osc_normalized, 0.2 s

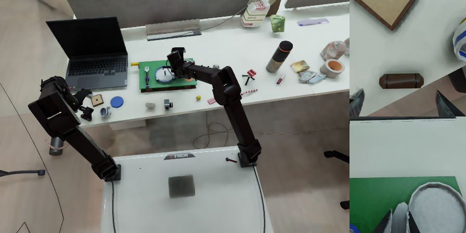R 563 -51 51, 78 -6 -62, -8 -100 0, 17. L 297 461 45, 1 -4 -100, -52 -86 2, 87. Camera -198 31 886, 46 -3 -89, -10 -100 -2

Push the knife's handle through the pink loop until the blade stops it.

[-0.033, -0.001, 0.000, 0.000, 0.000, 0.000, 1.00, 0.000, 0.000, 0.000, 0.000, 0.000, 0.000, -0.99]
